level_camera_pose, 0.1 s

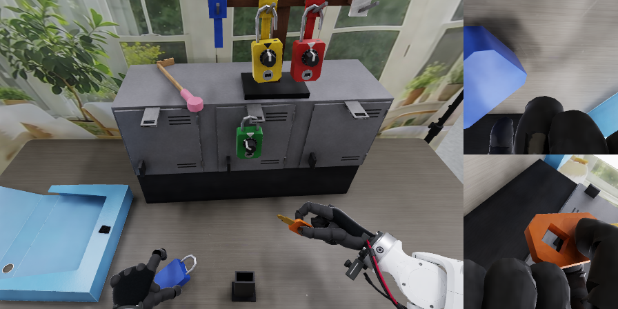R 151 527 330, -99 8 -9, 8 -17 -98, 4, tips -24 -146 194, -15 -148 186, -16 -120 109, -5 -119 103, 9 -115 89. L -158 653 255, 43 87 25, -49 -1 87, 68, tips -60 134 178, -42 212 181, -9 140 101, 4 137 77, 16 137 66. Camera 697, 0 69 73, 100 0 0
R538632332401508491508483402004t500500500i500500500m500500500r500500500l500500500 L460663314543587525451499587068t500500500i500500500m500500500r500500500l500500500

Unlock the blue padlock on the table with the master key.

R538632332401508491508483402000t499500500i500499500 L461670315543587525449500586069
